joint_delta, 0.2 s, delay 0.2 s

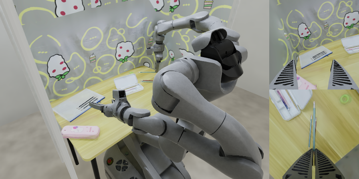R joints 22 -48 -124 -73 44 -55 58, 564 -379 98, 0 1 -100, 77 -63 -1, 5. L joints 154 -18 -3 -168 27 19 -28, 370 254 204, 94 -2 -34, -12 -95 -28, 119. Camera -276 568 765, 63 -53 -56, -64 -77 0

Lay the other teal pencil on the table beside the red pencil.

R413488519561527535440496 L500500500500500500500499
